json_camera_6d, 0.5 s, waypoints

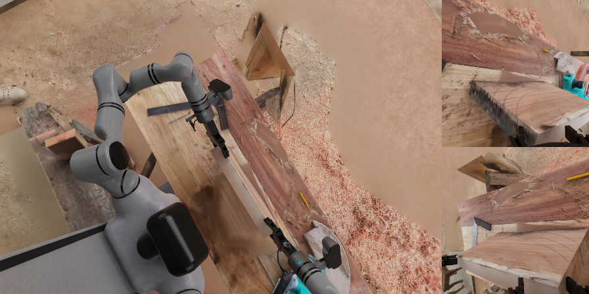R 160 263 989, -40 -40 82, 30 79 53, 64. L -1 6 1037, 32 72 62, 48 44 -76, 64. Camera 1247, 0 -12 -99
{"right": {"position": [0.160, 0.263, 0.989], "rotation": [0.866, -0.462, 0.190, 0.304, 0.790, 0.533], "gripper": 0.064}, "left": {"position": [-0.001, 0.006, 1.037], "rotation": [0.817, -0.542, 0.199, 0.477, 0.440, -0.761], "gripper": 0.064}}

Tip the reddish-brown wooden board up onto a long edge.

{"right": {"position": [0.162, 0.237, 0.973], "rotation": [0.848, -0.467, 0.251, 0.262, 0.780, 0.568], "gripper": 0.064}, "left": {"position": [0.015, 0.009, 1.016], "rotation": [0.817, -0.513, 0.265, 0.493, 0.383, -0.781], "gripper": 0.064}}
